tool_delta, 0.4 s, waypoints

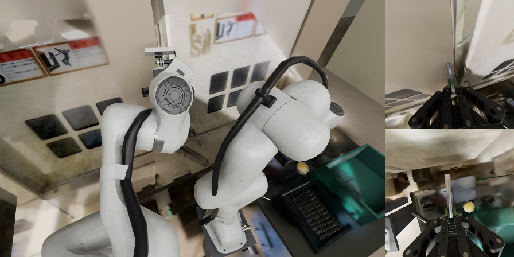R 505 858 579, -8 98 17, 93 1 38, 15. L -110 444 545, -22 59 78, 96 1 26, 11. Camera 1049, 0 77 63, 100 0 0

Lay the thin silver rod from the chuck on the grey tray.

R481552538501504493486 L500501500500500500489
